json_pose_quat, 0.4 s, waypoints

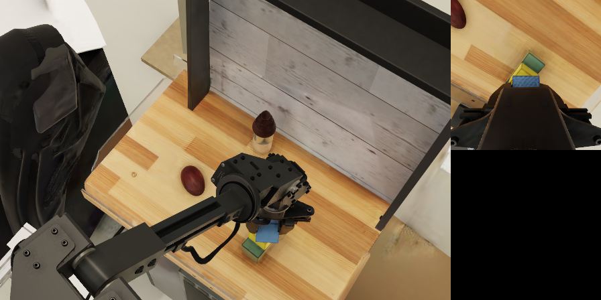R 252 -48 93, -1 1 -100, 53 -85 -1, 29. Camera 14 -150 853, 35 25 -90, 58 -82 0
{"arm": {"position": [0.252, -0.048, 0.093], "rotation": [0.005, -0.961, -0.275, 0.001], "gripper": 0.029}}

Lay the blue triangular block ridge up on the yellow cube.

{"arm": {"position": [0.252, -0.044, 0.083], "rotation": [0.004, -0.960, -0.278, 0.002], "gripper": 0.013}}
